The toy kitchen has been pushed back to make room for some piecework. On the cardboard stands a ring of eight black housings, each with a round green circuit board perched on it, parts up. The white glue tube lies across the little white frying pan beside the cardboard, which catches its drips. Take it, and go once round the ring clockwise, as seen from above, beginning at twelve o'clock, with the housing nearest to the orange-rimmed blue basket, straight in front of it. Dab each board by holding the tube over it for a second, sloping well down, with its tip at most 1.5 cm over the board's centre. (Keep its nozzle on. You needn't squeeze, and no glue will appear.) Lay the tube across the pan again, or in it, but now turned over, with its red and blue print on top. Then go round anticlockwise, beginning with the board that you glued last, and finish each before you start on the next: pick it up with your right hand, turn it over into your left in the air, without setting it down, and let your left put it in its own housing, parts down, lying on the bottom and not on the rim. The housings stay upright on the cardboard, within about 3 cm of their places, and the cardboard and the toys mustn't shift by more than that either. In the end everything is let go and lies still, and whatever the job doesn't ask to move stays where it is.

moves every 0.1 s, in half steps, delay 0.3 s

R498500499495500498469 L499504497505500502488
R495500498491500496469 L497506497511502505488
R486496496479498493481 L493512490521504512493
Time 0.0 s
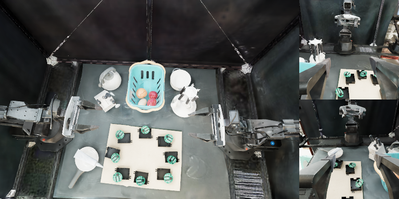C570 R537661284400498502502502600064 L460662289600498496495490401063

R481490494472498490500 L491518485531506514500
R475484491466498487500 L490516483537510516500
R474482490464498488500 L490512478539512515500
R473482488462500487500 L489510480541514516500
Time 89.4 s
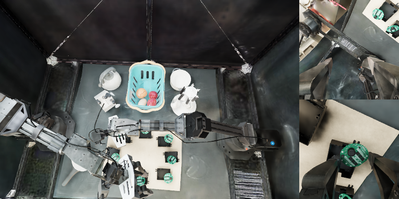C570 R465735286493600498467500594043 L505673233565571472476554581057

R504488502
R504476500
R507454499
R506432501
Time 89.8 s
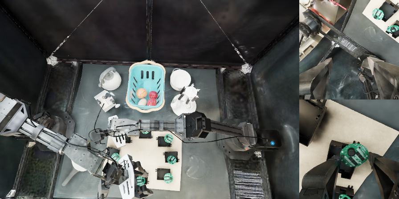C570 R465735286492600498467500594043 L505673233565571472476554581057

R509416495497502512490
R513412490495502522490
R527416488493504530490
R540424485491506535490
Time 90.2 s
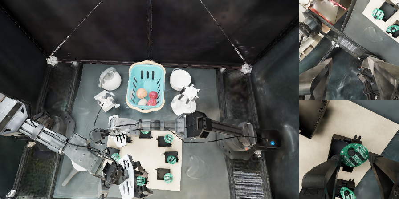C570 R467732285495600497466501594043 L505673233565571472476554581057

R547426484489508539490
R550428481489510543490
R536452488493508530490
R534456487493508530490
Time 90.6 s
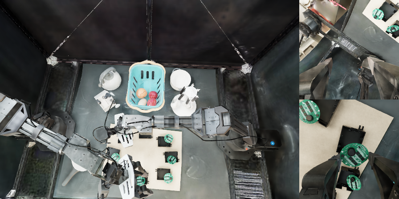C570 R472719283478597493469500595043 L505673233565571472476554581057

R541454486492510533490
R542444484490512542490 L501500503496498498500
R542444484489514543490 L502500501491496496500
R539454480489514543490 L499502506482490492500
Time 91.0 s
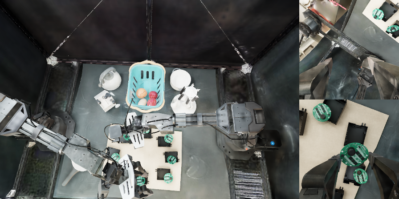C570 R479710281458590490473498596043 L505673233565571472476554581057

R537460477489514543490 L498504510473486486500
R534464478492514542490 L495506520469482482500
R531468481492514542490 L495508526467482481500
R528474482492514542490 L493512536467480481500
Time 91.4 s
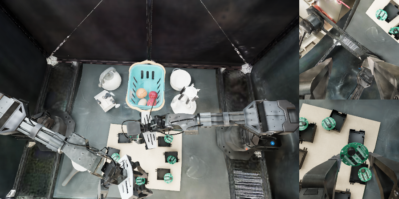C570 R486700279435575490482497598043 L505673233568566469476561576057

R524478485493514541490 L489514543466480483500
R521482487493514541490 L486518551467480481500
R519486487492512542490 L485522557466478483500
R516490488494512543490 L483524563466478483500
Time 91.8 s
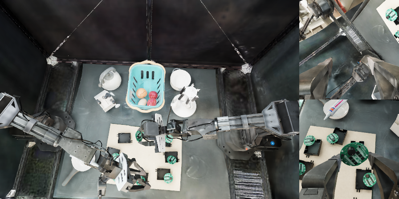C570 R491693277417555494492498600043 L503674238579551465477577559057

R515492487496510542490 L481526568466478483500
R512498488497510540490 L476530573469478482500
R509508491499512537490 L475532576469478482500
R506514492501508522490 L483524554480486487500
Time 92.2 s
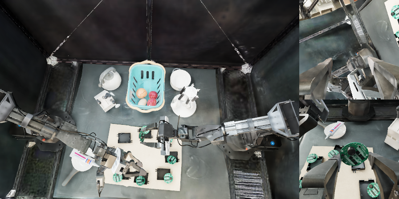C570 R494687276405530501501502600043 L500677247588534466480590538057

R506516492502508521490 L482524555482486487500
R505520494504508521490 L478530560482484487500
R505520494505508518490 L481528557483484490500
R503520493503504512490 L483530554486486492500
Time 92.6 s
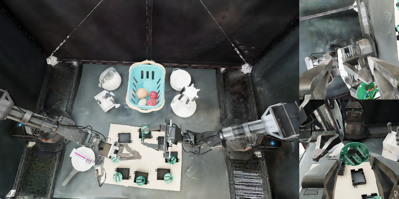C570 R495684276401508508508503600044 L496680258594518472487597520057

R505522494502502505490 L484530545487488494500
R504522491501500503490 L488534541489488495500
R504524491502500501490 L491532535493490497500
R504524491 L490530526494492499500
